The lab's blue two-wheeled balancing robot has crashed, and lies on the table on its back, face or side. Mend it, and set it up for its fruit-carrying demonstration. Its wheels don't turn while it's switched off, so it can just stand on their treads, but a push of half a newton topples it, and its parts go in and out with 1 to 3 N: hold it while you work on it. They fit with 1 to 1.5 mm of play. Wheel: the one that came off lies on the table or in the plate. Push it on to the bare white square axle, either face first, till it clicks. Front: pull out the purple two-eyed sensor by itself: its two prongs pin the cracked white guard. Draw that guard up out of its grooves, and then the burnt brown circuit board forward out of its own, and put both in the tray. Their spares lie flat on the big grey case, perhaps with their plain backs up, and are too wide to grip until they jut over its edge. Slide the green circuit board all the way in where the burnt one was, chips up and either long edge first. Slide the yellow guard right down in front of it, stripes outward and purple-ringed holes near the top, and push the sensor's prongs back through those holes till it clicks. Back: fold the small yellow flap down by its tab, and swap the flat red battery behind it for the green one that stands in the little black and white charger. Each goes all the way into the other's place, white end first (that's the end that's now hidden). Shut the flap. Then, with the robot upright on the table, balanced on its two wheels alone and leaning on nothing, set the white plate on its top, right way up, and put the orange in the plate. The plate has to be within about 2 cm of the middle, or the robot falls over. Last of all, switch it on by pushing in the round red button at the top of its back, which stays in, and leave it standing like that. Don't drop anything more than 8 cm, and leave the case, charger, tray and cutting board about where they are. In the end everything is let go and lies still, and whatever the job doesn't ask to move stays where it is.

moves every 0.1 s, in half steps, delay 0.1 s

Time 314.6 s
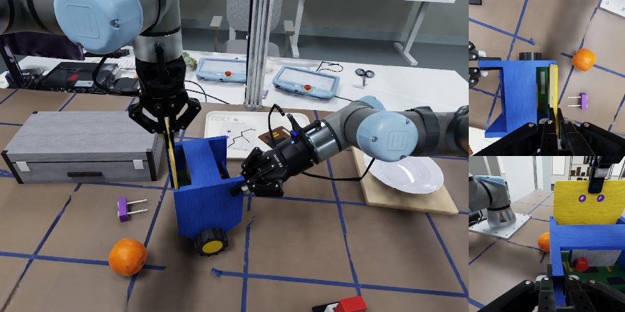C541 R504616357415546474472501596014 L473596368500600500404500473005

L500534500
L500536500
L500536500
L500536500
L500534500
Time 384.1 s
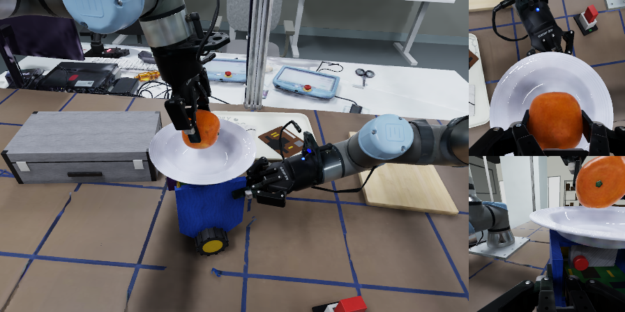C541 R505617358405519475474501597014 L490590372525597494476500403066

hold
L498508499
L500514500
L500518500
L501518503
L501520503
L501520503
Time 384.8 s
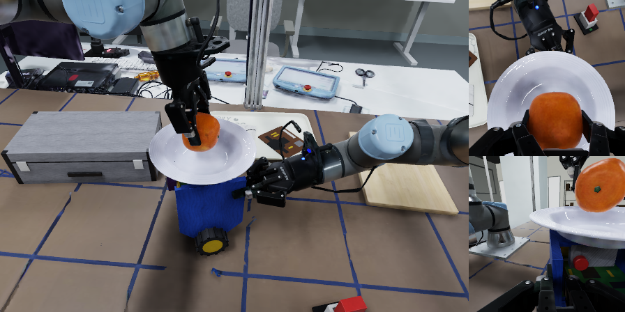C541 R505617358405519475474501597014 L490592371525597494476500403066

L502520501
L502520501
L502518501
L502518501
L502516501
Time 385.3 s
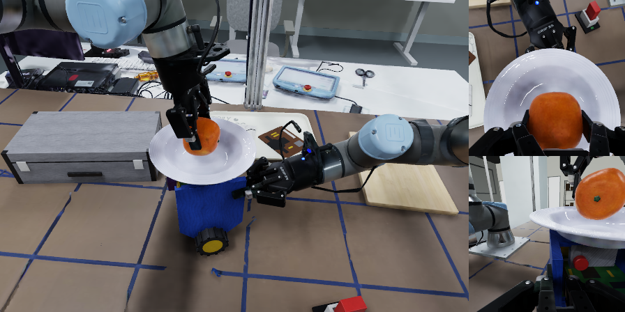C541 R505617358405519475474501597014 L490595372525597494476500403066

L502514501
L500512500
L500512500
L500510500
L500510500
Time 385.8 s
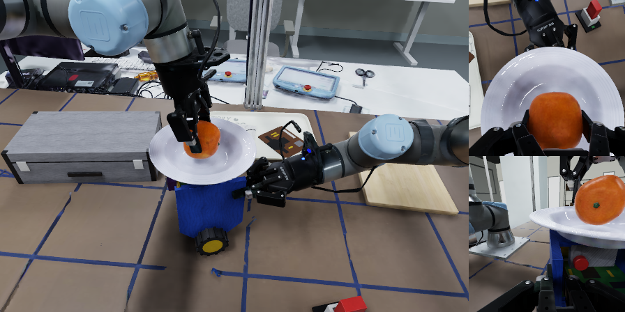C541 R505617358405519475474501597014 L490597372525597494476500403066

L501510503
L501508503
L501508503
L500508500
L500508500
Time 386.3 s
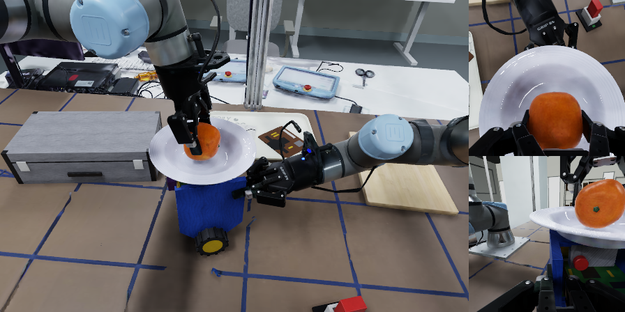C541 R505617358405519475474501597014 L490598372525597494476500403066

L500508500
L500508500
L500510500
L500508500
L500506500499500502522
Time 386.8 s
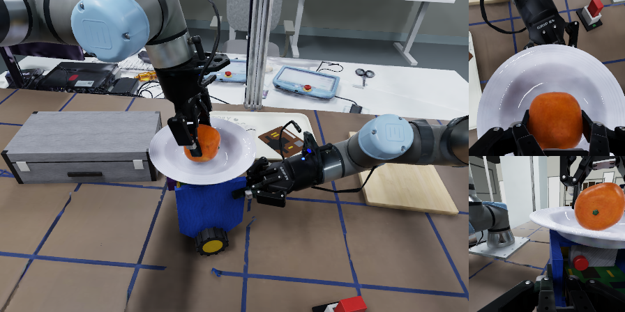C541 R505617358405519475474501597014 L490599372525597494476500403066

L500504500499500502522
L500504500499500502522
L499502502499500502522
L501500503500500500516
hold
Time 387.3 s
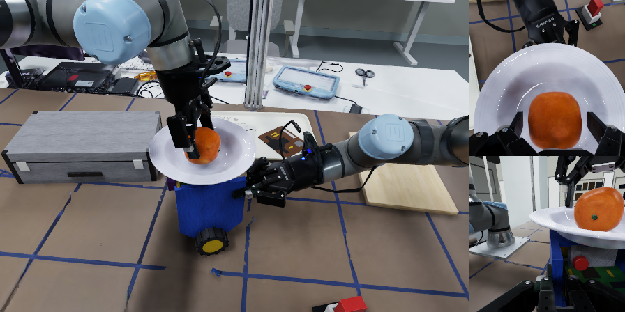C541 R505617358405519475474501597014 L490600371525597494476500403087

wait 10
L491462503
L478392507
L469356506
L472370505
L480406501
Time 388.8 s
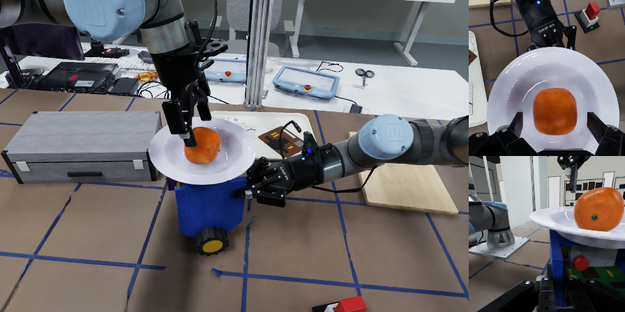C541 R505617358405519475474501597014 L488591373525597494476500403088

L488446499
L496472499
L497486501
L499494502
hold
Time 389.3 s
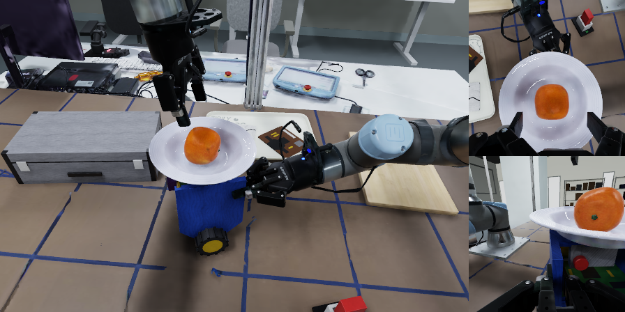C541 R505617358405519475474501597014 L486581373525597494476500403088

hold
L500504500
L500506500
L500506500
L501506498
L501504498
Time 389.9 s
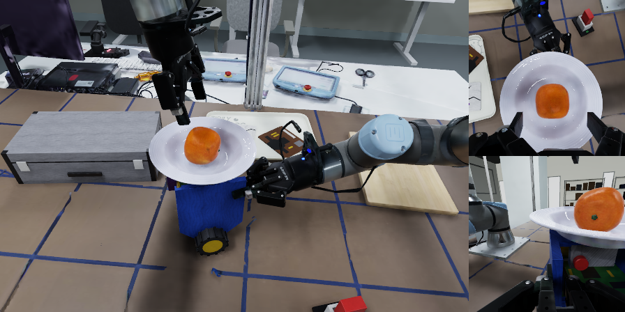C541 R505617358405519475474501597014 L486581373525597494476500403088

hold
hold
L490504498497500498500
L460512491489498492500
L418524482479496478500
L378530472470492462500
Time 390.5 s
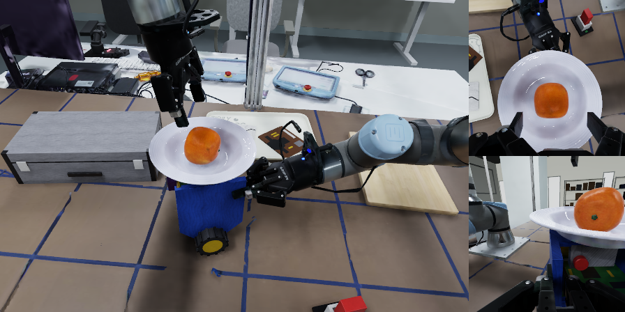C541 R505617358405519475474501597014 L484583372527596491477498403088

L350528464467486446500
L338520460470478431500
L341506463479470422500
L356492473490462420500
L378484483499460428500
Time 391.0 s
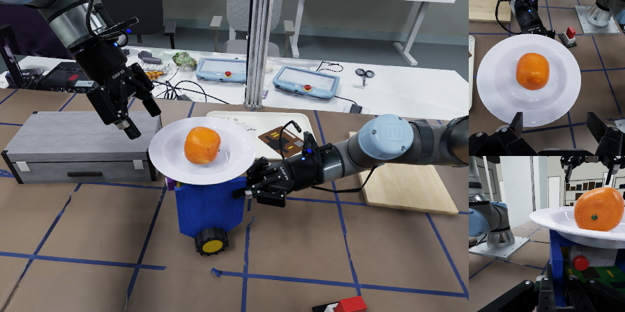C541 R505617358405519475474501597014 L463587367552583481482488402088

L408482492504466445500
L441484498506476463500
L466488500505484479500
L482492502504492488500
L490494500502496494500
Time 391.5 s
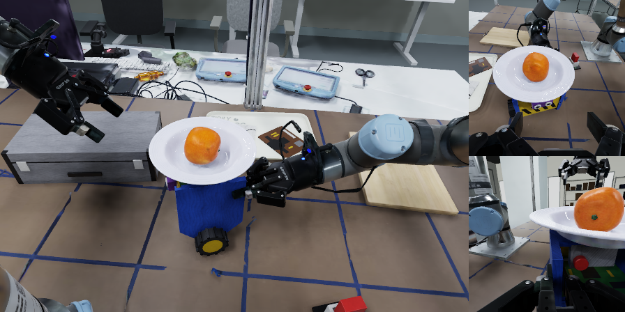C541 R505617358405519475474501597014 L450585366575566491495492400088

L494496501
hold
hold
hold
L503510502501498498500
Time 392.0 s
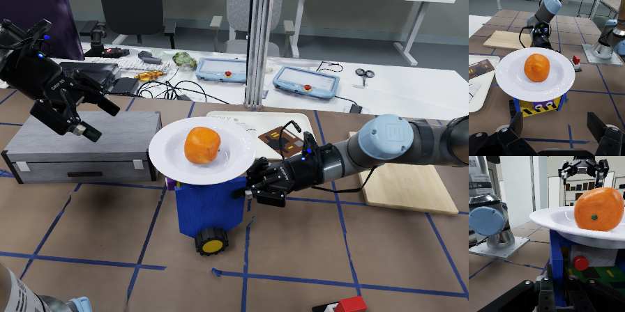C541 R505617358405519475474501597014 L449584366576564492496493400088

L510538507503492492500
L521578512505484482500
L532618513508474471500
L543646508511466464500
L552658499511460459500
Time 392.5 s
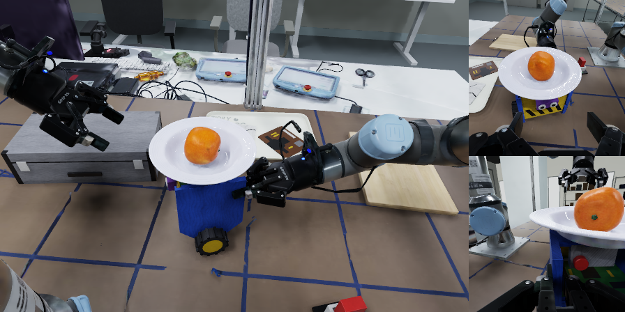C541 R505617358405519475474501597014 L451592367581559498501495400088

L557654488511460459500
L555632480511462464500
L546600479509470472500
L531564483505480482500
L520538489502488490500
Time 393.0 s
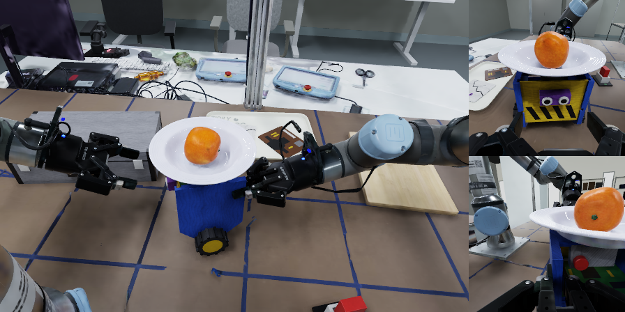C541 R505617358405519475474501597014 L459613366589542518520499402088

L512520494502494494500
L505510496
L504506498
L501504498
hold
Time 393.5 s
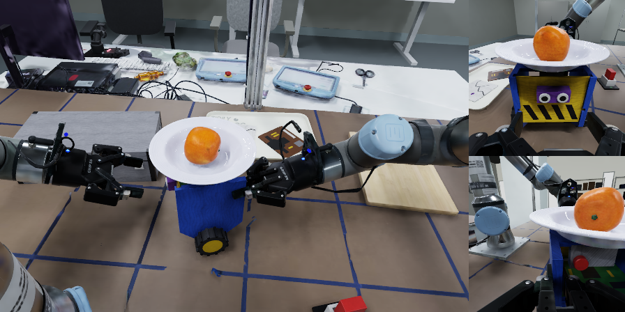C541 R505617358405519475474501597014 L461616365590539522524499403088

hold
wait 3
L510498502500500500494
L521498505500500500494
L524496504500500500494
L528496505
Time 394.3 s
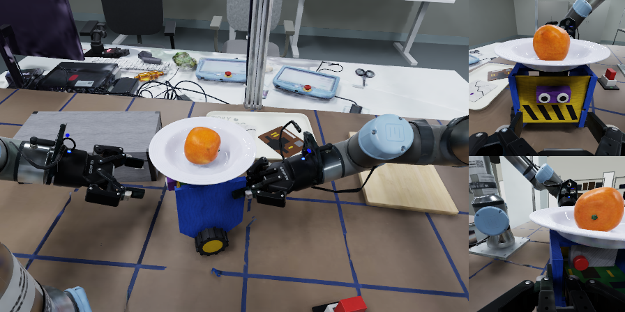C541 R505617358405519475474501597014 L462616365590539522524499403082

L530496506
L530494506
L524496504
L524496504
L522498503
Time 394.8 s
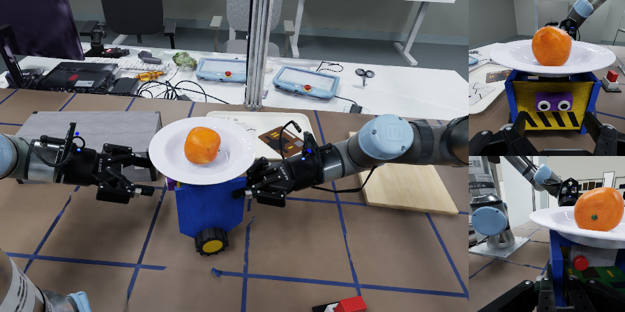C541 R505617358405519475474501597014 L465616366590539522524499403082

L524498504502498501500
L522498503
L519498504
L517498504
L515500503
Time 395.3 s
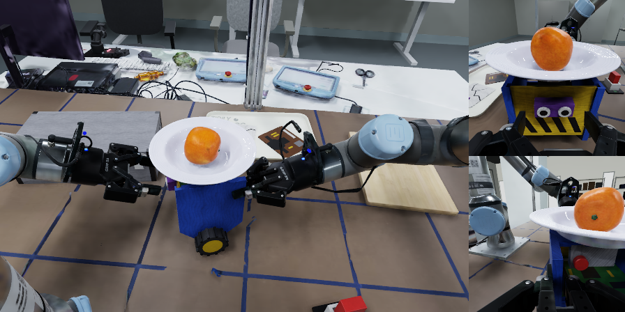C541 R505617358405519475474501597014 L469616366589539522525500403082

L515502503
L515504503
L513504502
L513504502
L510502502
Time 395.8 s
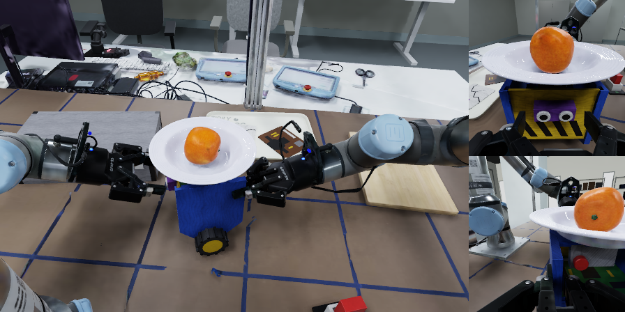C541 R505617358405519475474501597014 L471616367589539523525500403082

L509502501
L509502501
L509502501
L509502501
L509502501
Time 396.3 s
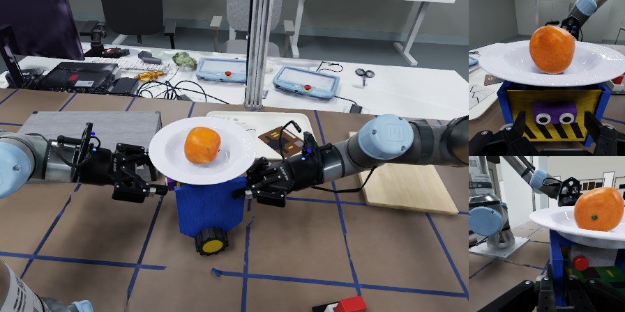C541 R505617358405519475474501597014 L472617367589539523525500403082

L509502501
L509502501
L509504501
L509504501
L509504501
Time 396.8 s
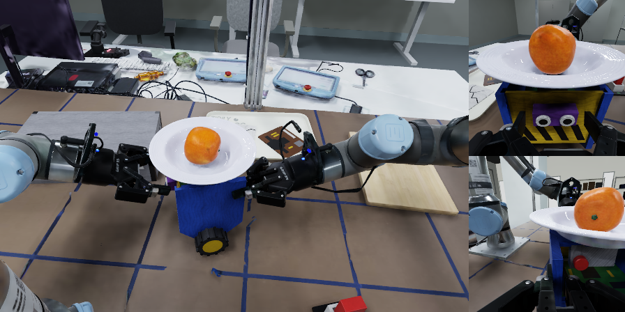C541 R505617358405519475474501597014 L473617367589539523525500403082

L506502502
L506500502500500500460
L504500501500500500460
L503500499500500500460
hold
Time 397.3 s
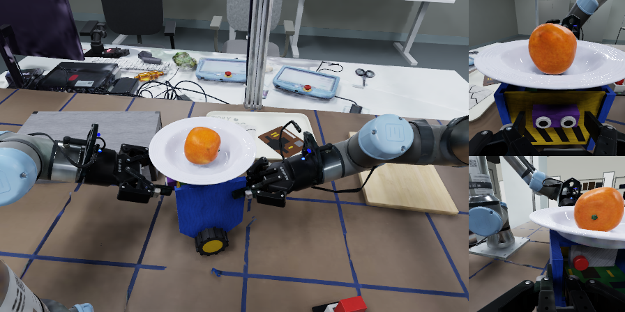C541 R505617358405519475474501597014 L474618368589539523525500403074

L501500498500500500460
L500500500500500500460
L500500500500500500460
L500500500500500500460
hold
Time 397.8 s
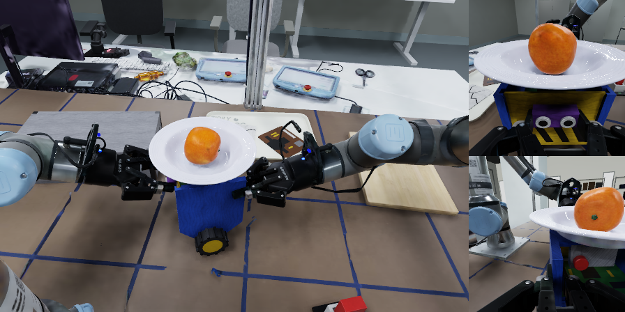C541 R505617358405519475474501597014 L474618368589539523525500403060

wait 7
R500500500498500499514
R500500500498500499511
R500500500498500499511
R500500500500500500511
hold
